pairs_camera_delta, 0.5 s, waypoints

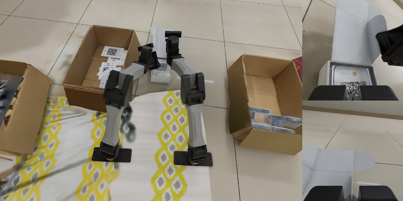R 138 -359 1056, 11 -73 67, 99 6 -10, 1. L 54 -226 1039, 47 -38 80, 84 -8 -54, 0. Camera 878, 2 -48 -88

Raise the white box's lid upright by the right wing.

R: position x=-12 y=+17 z=-55 rotation rx=+2.2 ry=-1.3 rz=+0.9 grip=-1 | L: position x=-9 y=+5 z=+10 rotation rx=-0.9 ry=-2.1 rz=-0.5
